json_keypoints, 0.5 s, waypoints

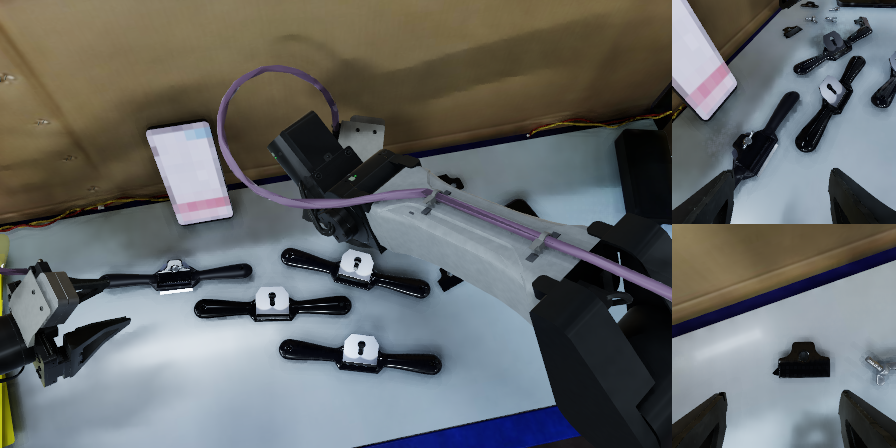R 449 -36 79, 52 -15 -84, -32 -95 -3, 57. L 344 272 110, 35 -83 -44, -92 -40 1, 49. Camera 112 50 739, 41 -8 -91, -19 -98 0
{"right": {"points": [386.4, -18.8, 179.8, 461.0, 0.4, 80.0, 436.6, -73.0, 77.7]}, "left": {"points": [301.9, 371.3, 162.3, 312.6, 258.2, 110.3, 376.1, 285.7, 109.8]}}

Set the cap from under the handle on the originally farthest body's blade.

{"right": {"points": [402.4, -33.5, 163.6, 469.9, -15.4, 58.5, 445.8, -89.4, 59.1]}, "left": {"points": [301.5, 371.0, 162.3, 312.6, 258.0, 110.3, 376.1, 285.8, 109.6]}}
